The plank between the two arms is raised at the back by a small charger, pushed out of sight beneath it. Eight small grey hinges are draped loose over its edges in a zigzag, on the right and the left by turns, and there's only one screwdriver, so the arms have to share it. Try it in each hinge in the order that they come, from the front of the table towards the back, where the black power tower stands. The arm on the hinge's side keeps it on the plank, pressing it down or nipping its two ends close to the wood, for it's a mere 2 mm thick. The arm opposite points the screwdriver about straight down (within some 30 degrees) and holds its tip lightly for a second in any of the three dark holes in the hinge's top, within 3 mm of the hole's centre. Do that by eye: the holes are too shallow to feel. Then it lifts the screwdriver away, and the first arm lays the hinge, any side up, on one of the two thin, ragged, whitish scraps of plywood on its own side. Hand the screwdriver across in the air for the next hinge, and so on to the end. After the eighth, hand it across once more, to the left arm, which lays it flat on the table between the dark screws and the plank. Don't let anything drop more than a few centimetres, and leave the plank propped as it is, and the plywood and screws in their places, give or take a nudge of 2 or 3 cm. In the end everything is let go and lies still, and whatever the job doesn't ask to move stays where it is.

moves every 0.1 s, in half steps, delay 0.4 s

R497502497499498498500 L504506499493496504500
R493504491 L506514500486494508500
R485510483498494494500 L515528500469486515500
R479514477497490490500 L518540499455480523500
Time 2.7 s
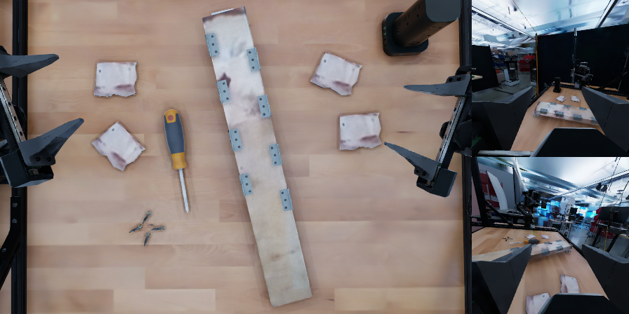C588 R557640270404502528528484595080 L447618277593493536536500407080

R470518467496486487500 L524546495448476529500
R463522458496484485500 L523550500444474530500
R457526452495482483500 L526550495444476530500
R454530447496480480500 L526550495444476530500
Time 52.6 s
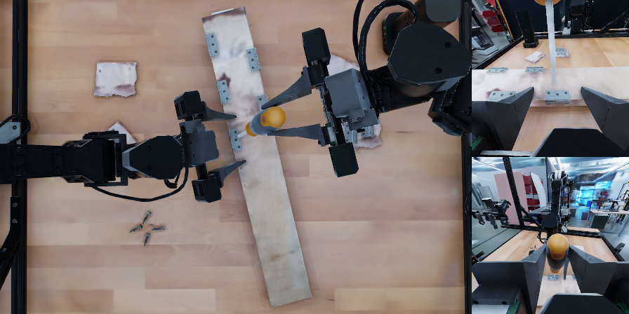C588 R509630267404519478477501597031 L500674265586546521520507402077

L499504498500500500487
L499504498501500502487
L501502498498502501487
L499502498
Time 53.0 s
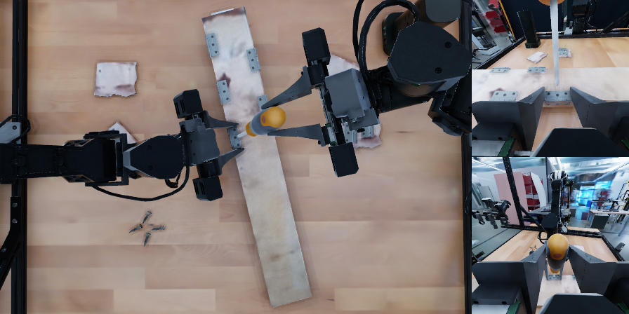C588 R509630267404519478477501597031 L500674266586546523522507403040

L499502498
L501502496
L499504498
hold
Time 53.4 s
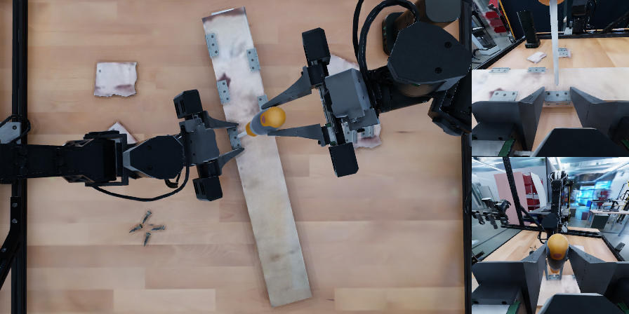C588 R509630267404519478477501597031 L501674266586546523522507403040

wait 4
R498508499
R496514499
R496520499
R496518499
R498516499
R498514501
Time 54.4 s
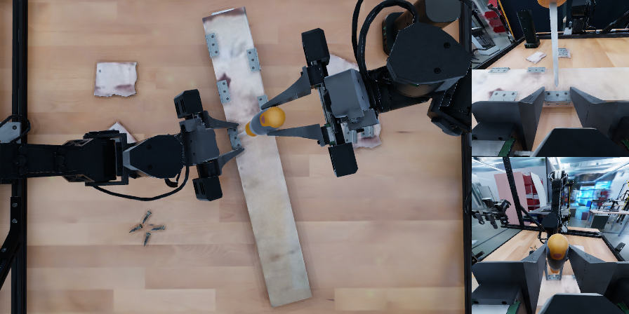C588 R509630267405519477477501597031 L501674266586546522521507403040

R500508500
R500504500
hold
hold
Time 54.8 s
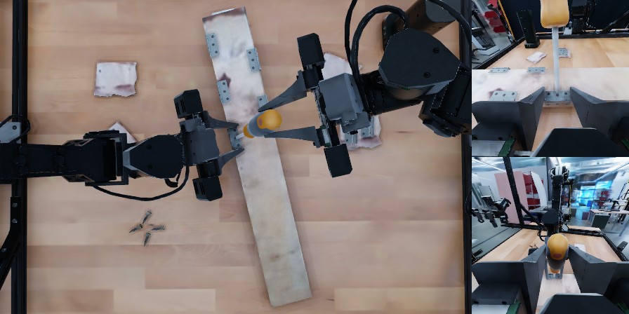C588 R508634267405519477477500597031 L501674266586546522521507403040

R500504500
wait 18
R502490499
R504478499
R503456503
R500440508501500498490
R490444524504500486490 L495488497
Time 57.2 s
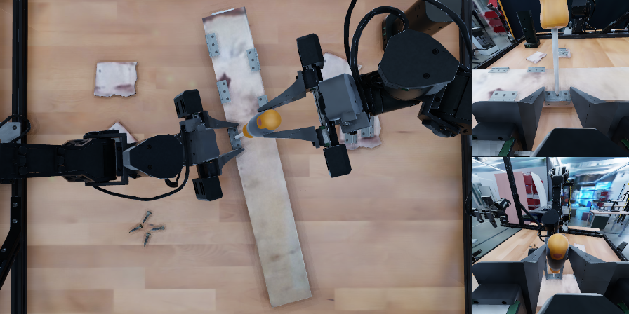C588 R508634267404519477477500597031 L501674266586546522521507403040

R481460537507500475490 L489476497
R480468541509500474490 L454474492501512512490
R482474538507500475490 L424478490501524525490
R485478527506498484490 L398496485503538539490
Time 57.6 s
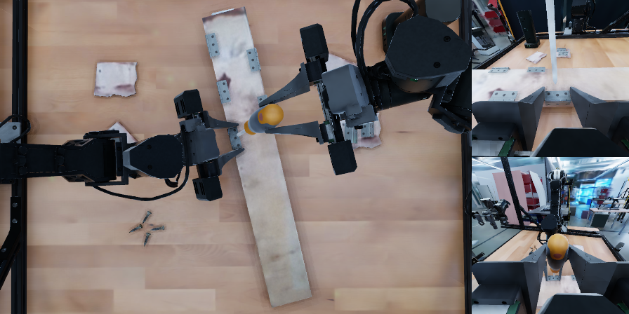C588 R508627269405523478478502597031 L500674266586546522521507403040

R490482517504500491490 L385510485502544545490
R496490507 L379516484501548548490
R499492502 L380514486501548548490
R500494500 L384514485502546545490
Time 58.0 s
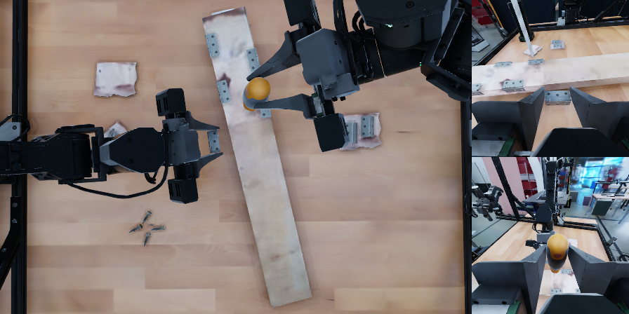C588 R504622276411540479477501597031 L489672264581558512509509401040

R500494500 L386518487502544543490
R500494500 L419534492502530529490
L451548497501516512490
L484540501
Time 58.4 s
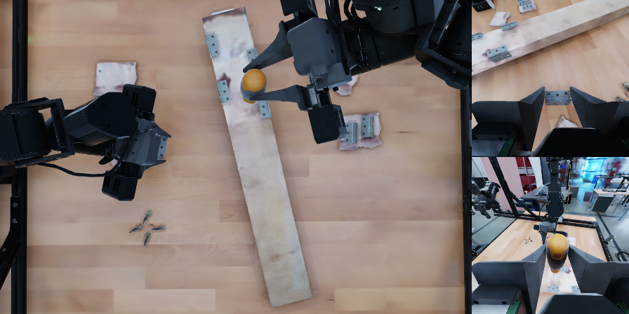C588 R503621278412544479478501597031 L464675261557582489473505404040

L498528501
L506510500
L505500503
L503498503
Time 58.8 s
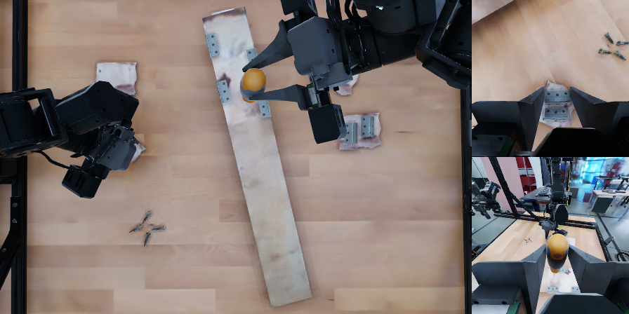C588 R503621278412543480478500597031 L449683259538590481456500410040

L503498503
L505496503
L502496501
L504498501
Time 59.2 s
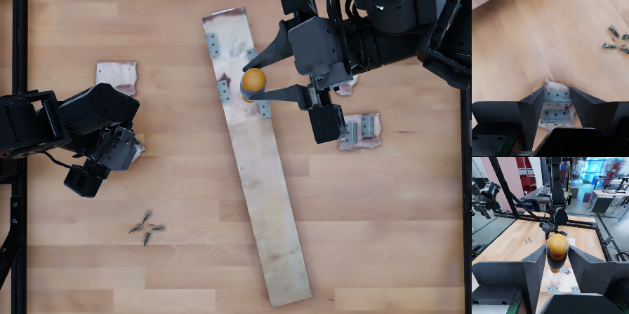C588 R503620278412543480478500597031 L449685259539590481456500410040

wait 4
L500498500500500500525
L500498500500500500525
L500500500500500500519
L500500500500500500505
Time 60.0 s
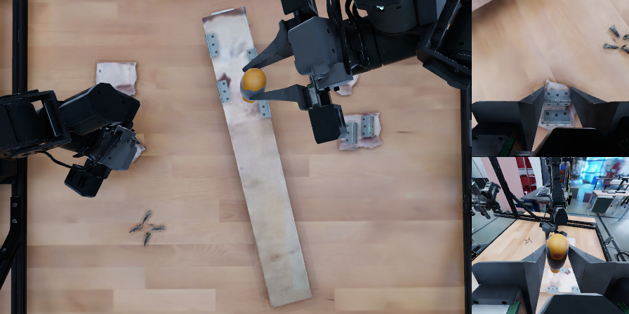C588 R503620278412543480478500597031 L449685259539590481456501410040

hold
hold
hold
L500486500
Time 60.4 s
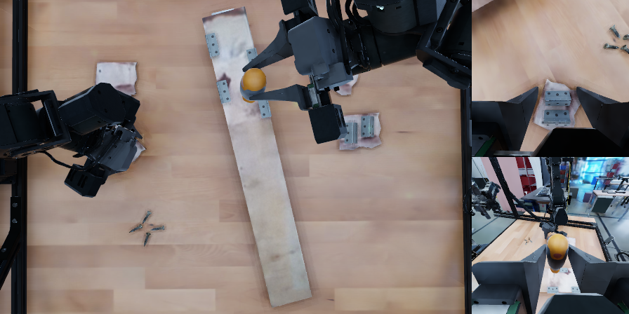C588 R503620278412543480478500597031 L449685260539590481456501410062

L500472500
L514440506498492492500
L529414513498486484500
L554400522496474470500
L572400527495466460500
L582400531494462456500
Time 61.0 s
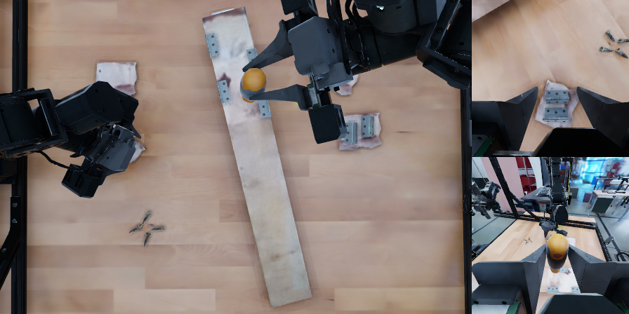C588 R503620278412543480478500597031 L449681260540590482456501410063

L582398533496462455500
L580398533496462455500
L578398532493462454500
L580398531493464454500
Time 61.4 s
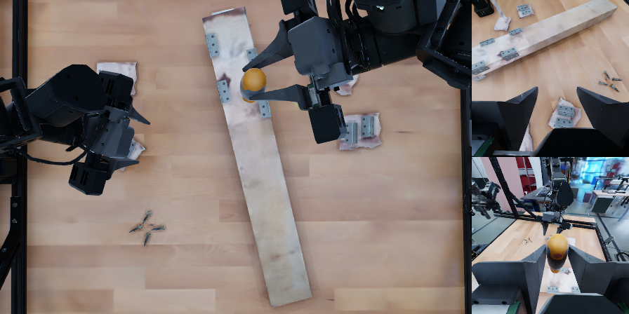C588 R503620278412543480478500597031 L461662264561579488475505403063

L580402533494464456500
L588424531495472468500
L592448532496480478500
L588474525499492490500
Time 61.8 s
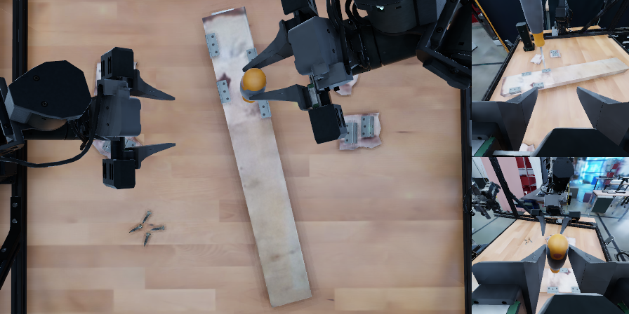C588 R503620278412543480478500597031 L477642270583556505503505400063

L581492521
L560500514
L542500509
L520498505
